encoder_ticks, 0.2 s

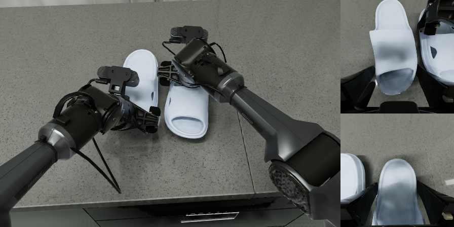R joints 33 124 -113 -20 62 50, 474 -49 33, 48 -4 -88, -12 -99 -2, 91. L joints -32 97 -70 10 38 -27, 376 94 36, 49 -16 -86, -26 -96 3, 96. Camera 9 24 636, 52 -3 -85, -5 -100 0
2419,3454,763,1822,2752,2618,91,1689,3146,1249,2160,2483,1745,96

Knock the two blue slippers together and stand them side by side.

2419,3455,762,1795,2750,2622,75,1688,3146,1249,2163,2483,1743,79
